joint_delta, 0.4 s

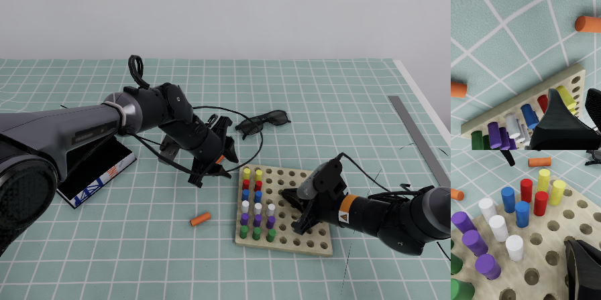R joints 16 109 -28 -36 -47 10, 331 -114 25, 58 60 -55, 71 -70 -1, 0. L joints -30 118 -84 -33 45 -65, 381 12 58, 10 -49 -87, 84 -42 34, 30. Camera 25 32 554, 63 -2 -78, -2 -100 2

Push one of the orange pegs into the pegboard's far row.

R501498496490520509500 L463453565614381578501
